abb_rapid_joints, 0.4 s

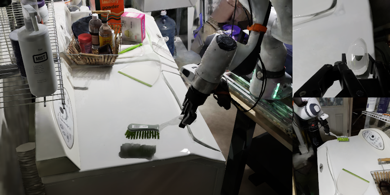R joints 0 9 16 -131 -34 147 77, 561 126 111, 26 -19 -95, 54 84 -2, 39. Camera 1131 873 920, -39 -69 -60, -87 49 0
MoveAbsJ [-0.1,9.1,16.0,-130.7,-34.0,146.9,76.6], vmax, fine, tool0;
g_MoveTo 39.2;

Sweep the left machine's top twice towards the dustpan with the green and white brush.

MoveAbsJ [-3.2,0.6,17.1,-142.4,-19.2,153.8,49.6], vmax, fine, tool0;
g_MoveTo 0.0;
